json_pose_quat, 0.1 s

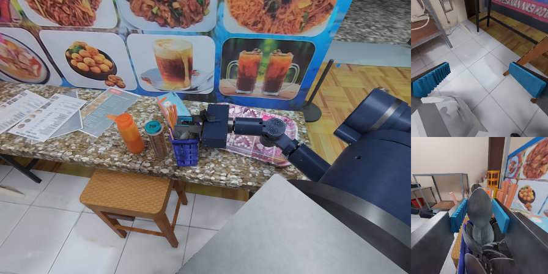R 529 -297 215, 77 64 -6, 64 -77 -4, 37. L 580 421 -158, 75 1 -66, -1 -100 -3, 91. Base. Head -42 50. Camera 133 -55 682, 48 -43 -76, -67 -74 -1
{"right": {"position": [0.529, -0.297, 0.215], "rotation": [0.247, -0.688, -0.235, -0.641], "gripper": 0.037}, "left": {"position": [0.580, 0.421, -0.158], "rotation": [0.009, -0.912, 0.012, -0.411], "gripper": 0.091}, "base": [0.000, 0.000, 0.000], "head": [-0.734, 0.873]}

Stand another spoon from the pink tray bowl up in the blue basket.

{"right": {"position": [0.529, -0.299, 0.213], "gripper": 0.000}}
